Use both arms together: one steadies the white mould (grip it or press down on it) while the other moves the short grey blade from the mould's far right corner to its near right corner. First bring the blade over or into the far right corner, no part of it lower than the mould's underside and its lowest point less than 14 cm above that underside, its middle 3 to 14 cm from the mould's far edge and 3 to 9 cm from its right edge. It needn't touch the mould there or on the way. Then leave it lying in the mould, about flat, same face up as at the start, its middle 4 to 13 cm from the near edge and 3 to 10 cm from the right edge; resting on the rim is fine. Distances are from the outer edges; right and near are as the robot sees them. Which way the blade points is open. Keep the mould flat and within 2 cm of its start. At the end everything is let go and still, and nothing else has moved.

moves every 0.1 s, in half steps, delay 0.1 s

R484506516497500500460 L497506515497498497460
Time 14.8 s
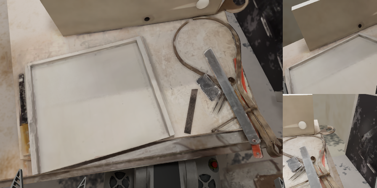C571 R581616243504535593600499496119e570578079 L449617246503537593594530485119e438576083

R470512530494498499460 L493512529496496495460
R448514553493496498460 L491514552495492491460
R434518570492494499460 L491518564494490487460
R422518585490494498465 L487520578493490485460
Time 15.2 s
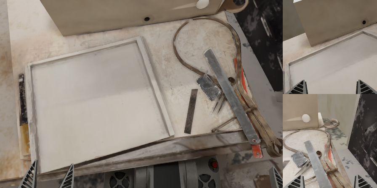C571 R574621248503541591600500497055e571590089 L447621252500541591596526488055e439587091

R417516592489494499490 L485522585492488484460
R417518594490492500500 L483524586490486482474
R420518598490494500500e450570671 L486526587492486481494
R419530593489494499500 L486530584493488482500
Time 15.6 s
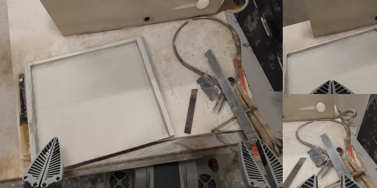C571 R557628264499550586600499501031e565612118 L443627267497548588599514495000e440607115

R419534593489494499500 L487536581493490485500
R421546586491496502500 L487544575494492489500
R425552582493498501500 L487548573495494491500
R440554568494498499500 L487546563495494491500
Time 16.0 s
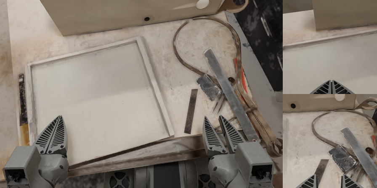C571 R541638280496557582600499505031e556617141 L441636282496553585600505501000e444615135

R449548558494498499500e493500555 L488538554496494493500e523512553
R468536542 L493526539499496496500e521508535
R474522532 L499518527500498497500
R486510517 L496508514
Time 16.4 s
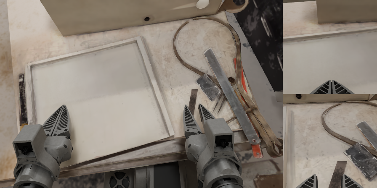C571 R532647290495560580600499506031e554617150 L439644291496555583600501504000e447617144

R495502507 L495500507
R500498503 L497496503
hold
hold
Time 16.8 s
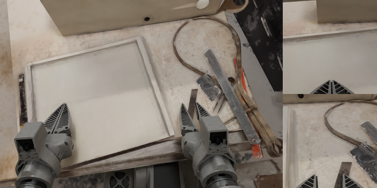C571 R530648291495560580600499506031e554617151 L439644292496555583600500504000e447618145

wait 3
R507502499498498501500 L497504500500498500507
R512510498 L497510500
R510512497 L500514500
R505514496 L500516500
R506520495 L500518497
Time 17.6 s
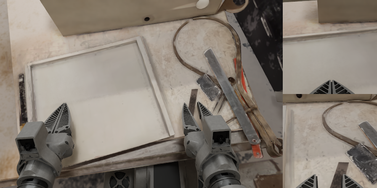C571 R532649291495560580600499507031e555617151 L439645293495555583600500505000e448618145

R508522494 L500518497
R506520495e524504498 L500518497
R503520495e526504500 L500516497
R507520496 L500518497
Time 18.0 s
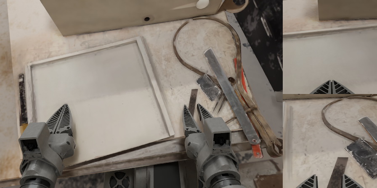C571 R533652291495560580600500507031e558618150 L438648293495555583600501505000e448618144

R502514499 L502516499
R496514495 L503514497
R492514494 L503512497
R492514494 L503512497
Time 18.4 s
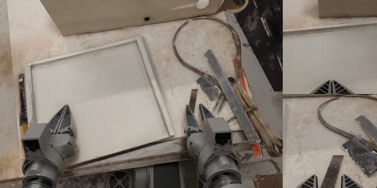C571 R535654291495560580600499506031e561618150 L438650293495555583600501505000e449618143

R495514494 L502512499
R496514495 L502512499
R496514495 L502512499
R496514495 L503512497
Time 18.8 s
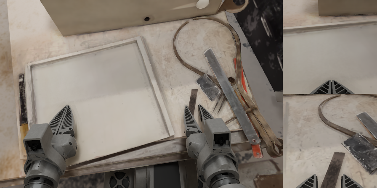C571 R534655291495560580600500507031e561618149 L438652293495555583600501505000e449617142

R496514495 L502512496
R499514496 L502512496
R498514494497500500495 L500512497
R498518491496498498495 L502512496
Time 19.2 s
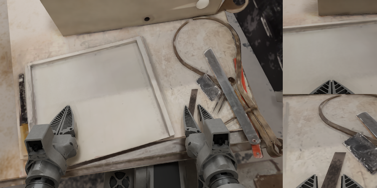C571 R534656291495560580600500506031e562618149 L438653293495554584600501505000e449617142

R498514494497498500495 L502512496
R496514493497498500495 L502512496
R497510490497498500495 L502512496e486498496
R497508490497498500495 L501510494e486498496
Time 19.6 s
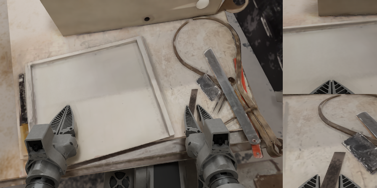C571 R534656292495560580600499506024e562618149 L438653293495554584600501505000e449617141

R497510490497498500495 L501510492
R498510491497500500495 L502512493
R498510491497500500495 L502512493
R499510493497500500495e508500501 L502512493
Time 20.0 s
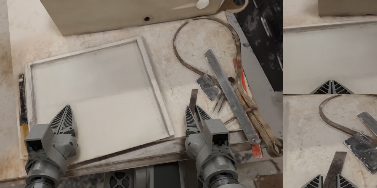C571 R534656291495560580600499507017e562618149 L438653293495554584600501505000e448617141

R499512493497498500495e510500502 L502512493
R499510493497498500495 L502512493
R498508494497498500495 L502512493
R498506494497498500507 L502512493
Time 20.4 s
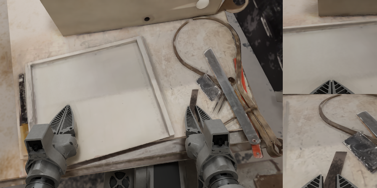C571 R534656291495560580600499507016e563618149 L438653293495554584600501505000e448617141

R498506494 L502510493
R498506494 L502510493
R499508496 L502510493
R497486497 L502510493
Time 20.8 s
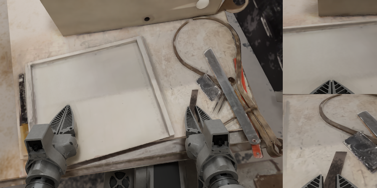C571 R534656291495560580600499507016e562618150 L438653293495554584600501505000e448617141

R496466498 L502512493
R483438511 L502512493
R472418526 L502512493
R441436551503492503500 L502512493
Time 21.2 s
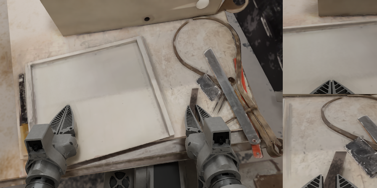C571 R532650291495562579600498508016e559617154 L438653293495554584600501505000e448617141

R421462571503484503500 L502510493
R407486579500480503500e508482597 L502510493
R407492582501480502500e512478599 L502510493
R416494587503482500500 L502510493
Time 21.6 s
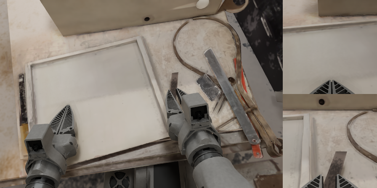C571 R517645303486562577598500518016e555614170 L438653293495554584600501505000e448617141

R415494586503482500500 L502512493
R415492586503484500500 L502512493
R414490587503484500500 L502512493
R424490578501486502500 L502512493
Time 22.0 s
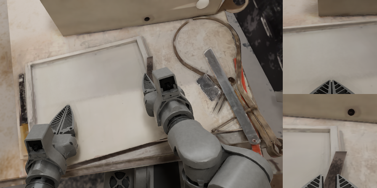C571 R499647318476562575595499531016e554608186 L438653293495554584600501505000e448617141

R435488569503488500500 L502512493
R452488552503492500500 L502510493
R465488536501494502500 L502510493
R481488521 L502510493
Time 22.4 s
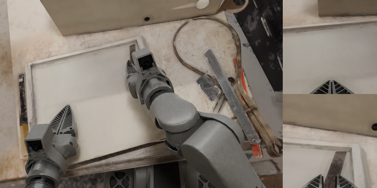C571 R488647329471562573593500538016e551600197 L438653293495554584600501505000e448617141

R492490509 L502510493
R495492504 L502512493
R496494501 L502512493
R496494501 L502512493
R496494501 L502512493
R496496501 L502510493
R497496503 L501510494
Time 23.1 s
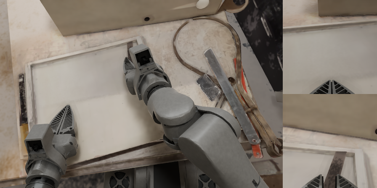C571 R486646331470562573592500538016e550598199 L438653293495554584600501505000e448617141

L502510493
L502510493
L502510493
L502512493
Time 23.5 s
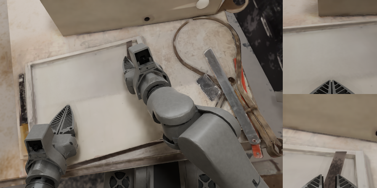C571 R486646331470561573592500539016e550599198 L438653293495554584600501505000e448617141

R505502478 L502512493
R511504457 L501512494
R522514422 L502512493
R529518401 L502512493
R529522388497500500500 L502512493
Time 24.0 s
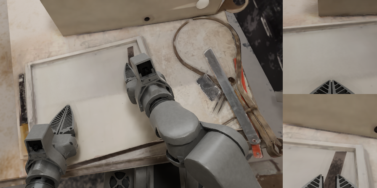C571 R488644322470560574592499539016e553604191 L438653293495554584600501505000e448617141

R531524386 L502510493
R529524385 L502510493
R529524385498500501500 L502512493
R525532404 L502512493
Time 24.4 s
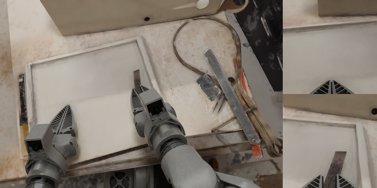C571 R493646301470560574592499539016e558613175 L438653293495554584600501505000e448617141

R522538422 L502510493
R515534449 L501510494
R509530467e532506476 L502512493
R508520481e529504491 L502512493
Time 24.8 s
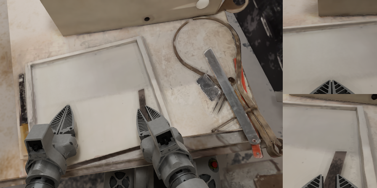C571 R496651289469560574592499539016e564617163 L438653293495554584600501505000e448617141

R507514489 L502510493
R503508495500502500520 L502510493
R498506494500500500520 L502510493
R501506494499500498513 L502510493
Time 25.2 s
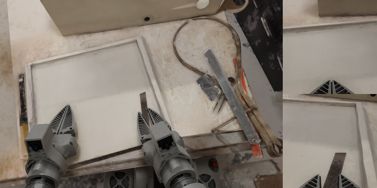C571 R497653287470560574592499538027e567617162 L438653293495554584600501505000e448617141

R503504497 L502512493
R503504497 L502512493
R502504499 L502512493
L502512493
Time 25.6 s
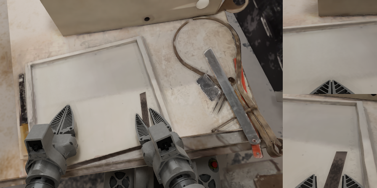C571 R497653287470560574592499538034e566617162 L438653293495554584600501505000e448617141

L502512493
L501512494
L501512494
L502510493
L502510493
L502510493
L502510493
L502510493
R501480494 L504496492499500498500
R503460487 L504480489502500499500
R510444471505500503500 L505458488506500498500
R512442451509500505500 L507442489507500499500
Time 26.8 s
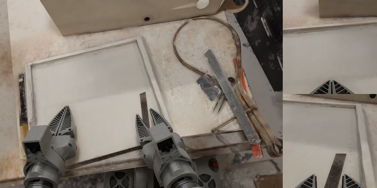C571 R497648285470560574592498539034e566617161 L438650292495553585600500506000e448617140

R516458448508500504500 L508448488507502499500
R517470455505500503500e539502463 L508458491507502499500
R512486474e530500480 L506480495
R511496494 L504492499
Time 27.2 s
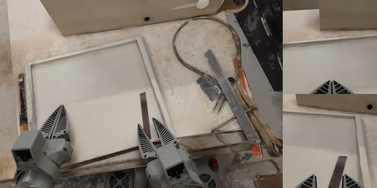C571 R499640276468555577592499539034e570618154 L439641290495549587600500506000e448617138

L506496501
L506496501
L506496501
L506498501
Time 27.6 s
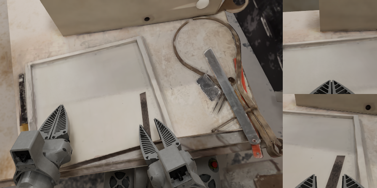C571 R500640276468555577592499539034e571618153 L439641290495549587600500506000e449617138

L504498499
hold
hold
hold
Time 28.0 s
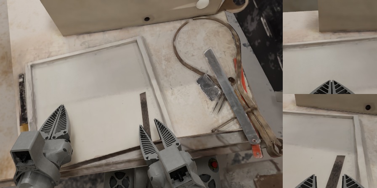C571 R500640276468555577592499539034e571618153 L439640290495549587600500505000e449617137

hold
hold
hold
hold
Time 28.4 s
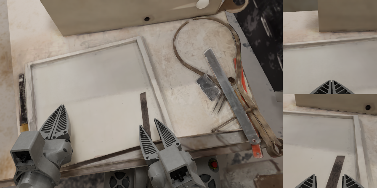C571 R500640276468555577592499539034e571618153 L439640290496549587600500505000e448617137

hold
hold
hold
hold
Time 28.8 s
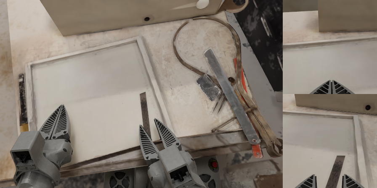C571 R500640276468555577592499539034e571618153 L439640290496549587600500505000e448617137

hold
hold
hold
hold
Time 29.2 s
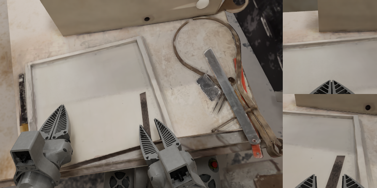C571 R500640276468555577592499539034e571618153 L439640290496549587600500505000e448617137

done
